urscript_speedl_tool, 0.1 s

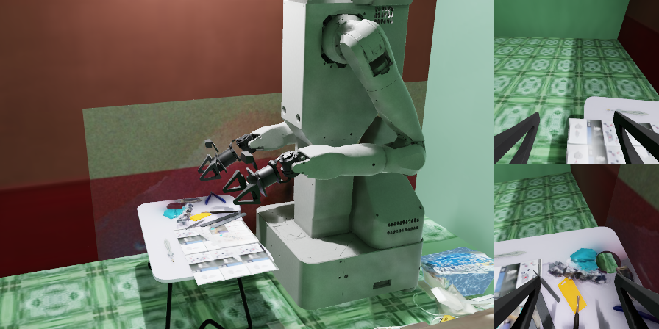R -174 759 1968, -84 52 -16, -15 6 99, 89. L -47 653 1520, -87 36 -34, -36 0 93, 89. Camera 926, 0 34 94, 100 0 0

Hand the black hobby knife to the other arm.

speedl(in_tool([-0.318, -0.019, -0.022, -0.30, -0.50, 0.06]), a=5) # right
rq_move(3) # right
speedl(in_tool([0.000, 0.000, 0.000, 0.00, 0.00, 0.00]), a=5) # left
rq_move(2) # left
